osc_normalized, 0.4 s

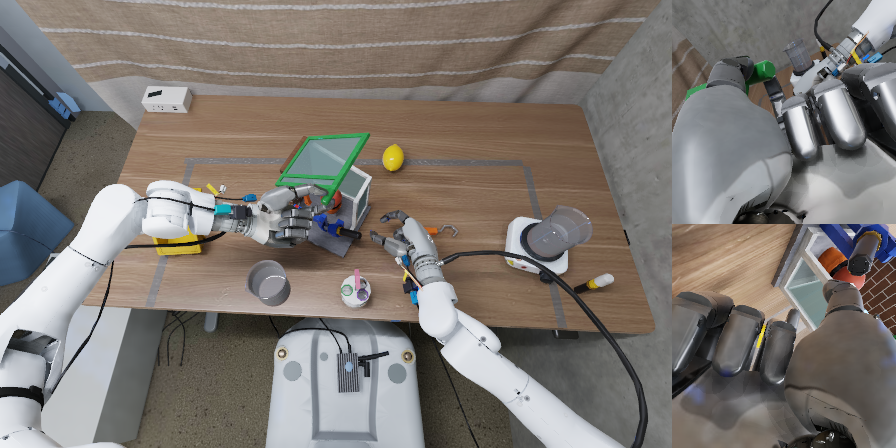R 491 -84 101, 37 68 -63, -78 60 20, 35, tips -56 -140 237, -54 -187 238, -26 -143 137, -5 -145 133, 14 -152 126. L 465 32 303, 8 -90 43, -24 -43 -87, 14, tips -56 157 214, -57 181 216, -29 154 120, -8 155 117, 11 162 110. Camera 146 2 863, 42 2 -91, 2 -100 -2

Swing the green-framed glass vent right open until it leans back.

[-0.146, 0.079, 0.013, -0.179, 0.242, 0.101, 0.25, 0.000, 0.000, 0.000, 0.000, 0.000, 0.000, 0.000, 0.000, 0.000, 0.000, 0.000, 0.000, 0.000, 0.000, 0.000, 0.084, 0.167, 0.212, -0.115, 0.083, 0.069, 1.00, 0.000, 0.000, 0.000, 0.000, 0.000, 0.000, 0.000, 0.000, 0.000, 0.000, 0.000, 0.000, 0.000, 0.000, 0.000]
